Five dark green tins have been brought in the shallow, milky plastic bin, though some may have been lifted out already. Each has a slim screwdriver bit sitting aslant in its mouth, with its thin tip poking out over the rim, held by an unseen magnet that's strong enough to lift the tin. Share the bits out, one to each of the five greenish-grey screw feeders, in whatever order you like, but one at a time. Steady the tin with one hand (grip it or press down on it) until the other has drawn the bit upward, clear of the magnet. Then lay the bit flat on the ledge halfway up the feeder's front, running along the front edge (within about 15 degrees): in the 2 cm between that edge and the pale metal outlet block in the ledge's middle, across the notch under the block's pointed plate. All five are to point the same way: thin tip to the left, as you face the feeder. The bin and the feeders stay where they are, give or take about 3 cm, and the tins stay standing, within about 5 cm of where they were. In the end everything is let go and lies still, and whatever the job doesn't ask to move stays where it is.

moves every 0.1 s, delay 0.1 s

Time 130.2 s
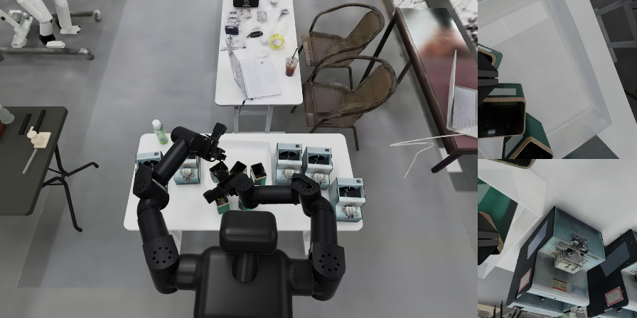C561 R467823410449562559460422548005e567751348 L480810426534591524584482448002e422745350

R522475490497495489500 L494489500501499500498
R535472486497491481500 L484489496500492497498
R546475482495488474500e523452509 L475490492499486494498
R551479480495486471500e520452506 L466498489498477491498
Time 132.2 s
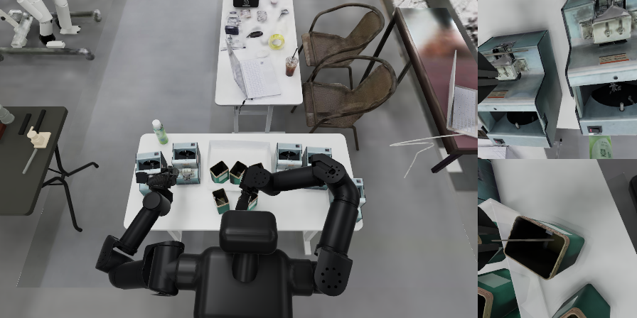C561 R515813387507596526406498533011e581717352 L420813407510580559498440580002e392773292

Re503506499 L439512473499496499498
Re503507499 L436514473e489486468
R499501498 L435516474e493488472
R500500500 L445519478
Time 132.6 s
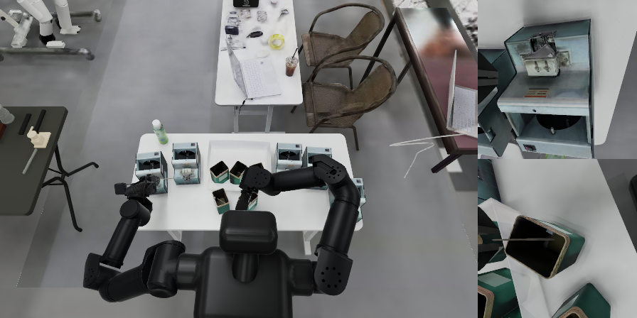C561 R515813387507596526406498533011e582718352 L397818398509580560492441580002e387768280

L454519483
L473516491
L485513497
L496507500
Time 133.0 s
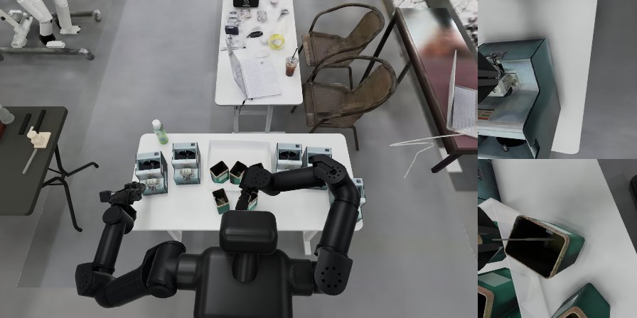C561 R515813387507596526406498533011e582719352 L382825393507580559491441581002e385765276

hold
L501498502
L501498501
L500499501
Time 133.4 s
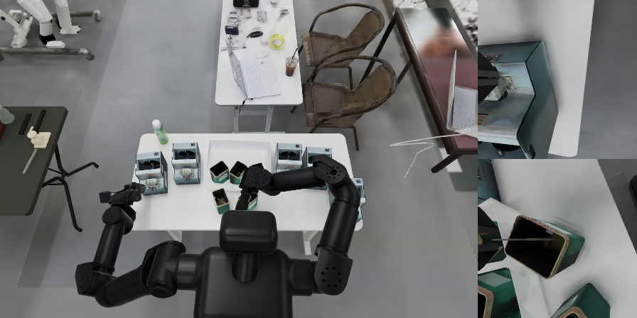C561 R515813387507596526406498533011e582719352 L381826393507580559491442581002e385765276

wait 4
L500504501
L500508501
L500514503
L501518505
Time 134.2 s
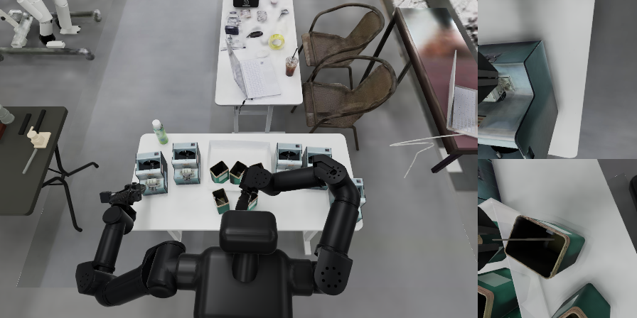C561 R515813387507596526406498533011e582719352 L381828394507580559491442581002e386766277

L501516505
L501511505
L500505503
L501502501
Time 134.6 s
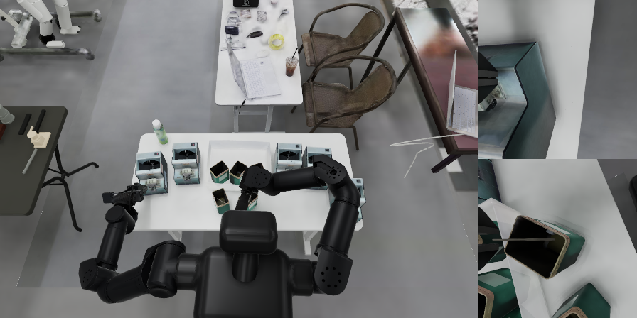C561 R515813387507596526406498533011e582719352 L381833395507581559491442581002e387767280

L501501500500500500514
L501501500500500500507
hold
hold
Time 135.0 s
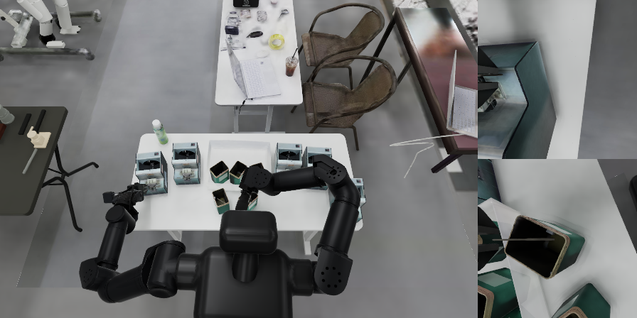C561 R515813387507596526406498533011e582719352 L381834396507581559491442581009e387767280

hold
hold
L499495496
L499490493
L511484488501502502500
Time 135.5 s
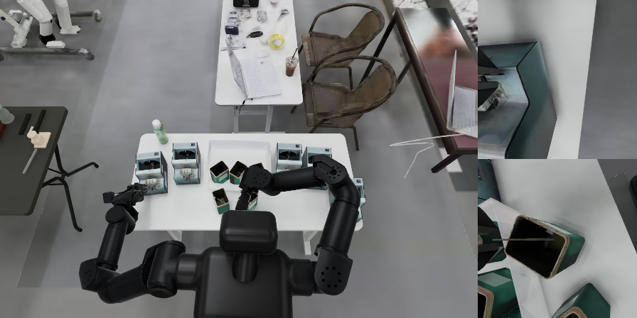C561 R515813387507596526406498533011e582719352 L381832395508580559491441581008e387767278

L524479485503504503500
L544482486508513507500
L555487488512521512500
L560493490513526514491
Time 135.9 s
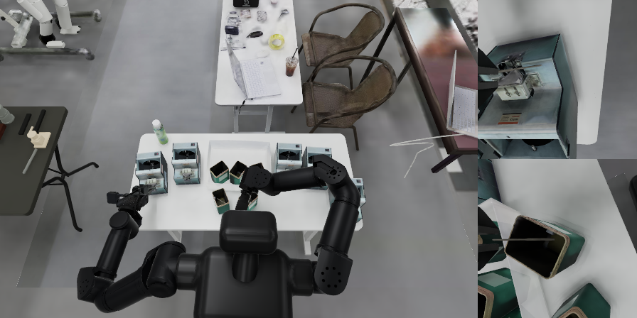C561 R515813387507596526406498533011e582719352 L393824391509575566507433574008e386765271

L558495491514527515491
L557496493515528516500e499495493
L557497493514528515500e499497498
L556496494514527515500
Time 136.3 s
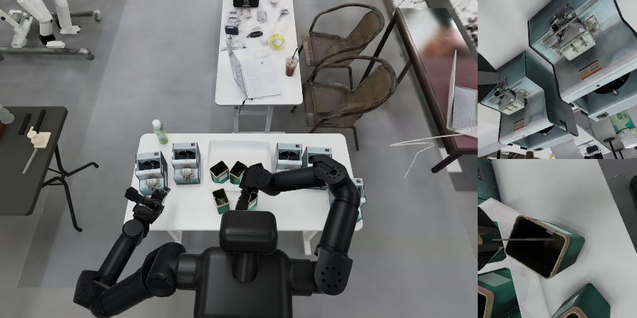C561 R515813387507596526406498533011e582719352 L416820389521561576548425546000e386763266

L556495495515528515500
L557495496515528515500
L556494497515527516500
L557492497516528515500
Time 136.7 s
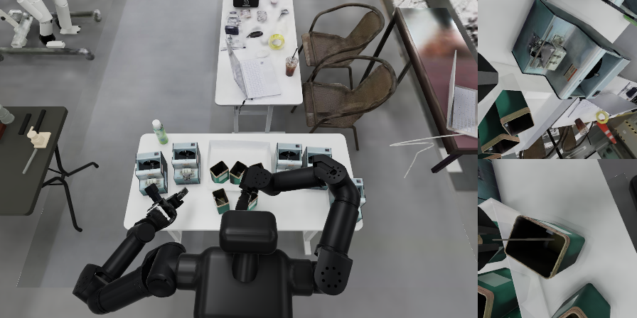C561 R515813387507596526406498533011e582719352 L439818387540550577575434504000e384762270

L557492497516528515500
L556492498516527516500
L556491499516527515500
L556490500516528515500
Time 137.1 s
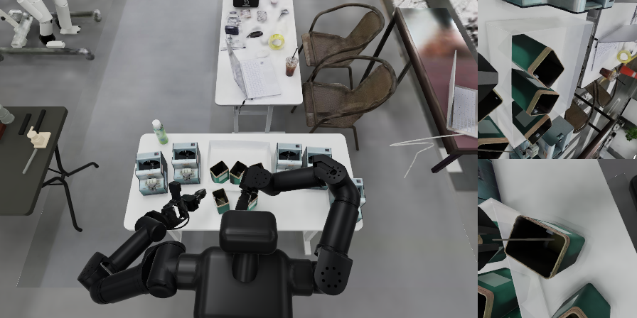C561 R515813387507596526406498533011e582719352 L461816384559543568580457459000e385764279

L556490500517528515500
L559490500517527515500
L561491499516527514500
L555494500512520510500
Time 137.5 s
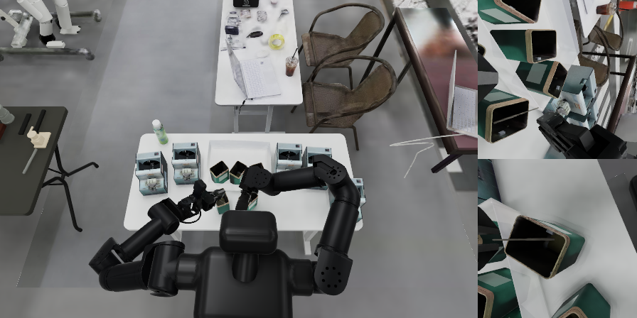C561 R515813387507596526406498533011e582719352 L484814382573544551562488422000e389769290

L547499501508512506500
L532504500503506502500e519517511
L518507500e514512503
L506506501
